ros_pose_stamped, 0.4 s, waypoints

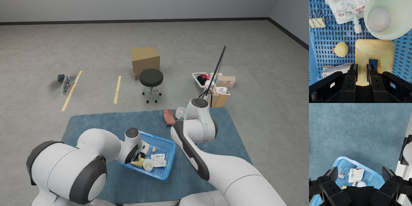R 322 -220 292, -3 0 -100, -99 -17 3, 85. L 332 82 64, 0 0 -100, -94 35 0, 15. Camera -53 -18 1082, 64 -3 -77, -4 -100 0
right_pose: {position: {x: 0.3224, y: -0.2197, z: 0.2921}, orientation: {x: 0.763, y: -0.646, z: -0.011, w: 0.008}}
right_gripper: {position: 0.0849}
left_pose: {position: {x: 0.3315, y: 0.0821, z: 0.0638}, orientation: {x: 0.569, y: -0.822, z: -0.001, w: 0.000}}
left_gripper: {position: 0.0152}

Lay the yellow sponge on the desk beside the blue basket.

right_pose: {position: {x: 0.3041, y: -0.1517, z: 0.2558}, orientation: {x: 0.865, y: -0.502, z: -0.008, w: 0.001}}
left_pose: {position: {x: 0.3351, y: 0.1290, z: 0.1584}, orientation: {x: 0.569, y: -0.823, z: -0.003, w: 0.002}}
left_gripper: {position: 0.0000}
